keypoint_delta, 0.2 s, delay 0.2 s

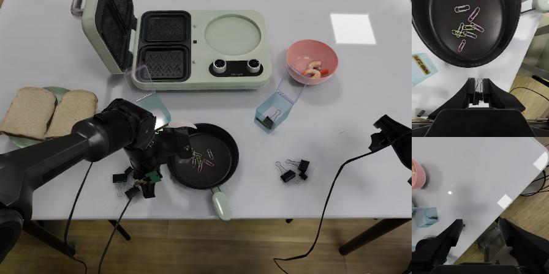R 347 536 233, 7 97 22, 63 13 -77, 70. L -115 640 258, 1 100 3, 16 3 -99, 12. Camera 680, 0 88 47, 100 0 0

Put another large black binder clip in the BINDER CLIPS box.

R500500500503500497497499504 L525449502533494553531491527
